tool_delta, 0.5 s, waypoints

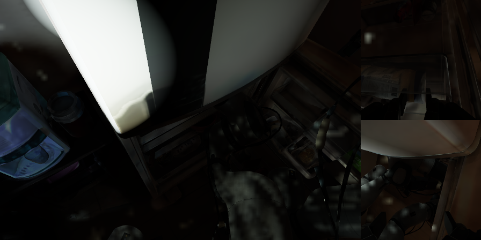R 405 407 415, -56 75 -34, 48 63 61, 89. L 331 771 425, 63 76 17, -38 11 92, 34. Camera 906, 0 87 49, 100 0 0

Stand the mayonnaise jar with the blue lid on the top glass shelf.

R500500500500500500501 L497508516500502501501
